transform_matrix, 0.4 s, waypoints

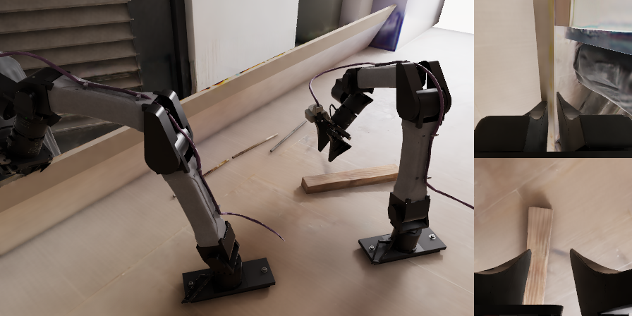R 313 -145 114, -6 62 -79, 100 9 -1, 58. L 199 634 248, 11 50 -86, 74 54 41, 10. Camera -541 340 746, 80 -19 -57, -23 -97 0
right matrix: -0.063 0.996 -0.065 0.313 0.783 0.090 0.615 -0.145 0.619 -0.012 -0.785 0.114; gripper: 0.058
left matrix: -0.666 0.738 0.113 0.199 0.680 0.537 0.499 0.634 0.307 0.409 -0.859 0.248; gripper: 0.010

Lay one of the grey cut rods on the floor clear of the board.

right matrix: -0.055 0.993 -0.105 0.363 0.660 0.115 0.743 0.017 0.750 -0.029 -0.661 0.105; gripper: 0.057
left matrix: -0.671 0.735 0.098 0.198 0.677 0.553 0.485 0.636 0.303 0.392 -0.869 0.237; gripper: 0.000
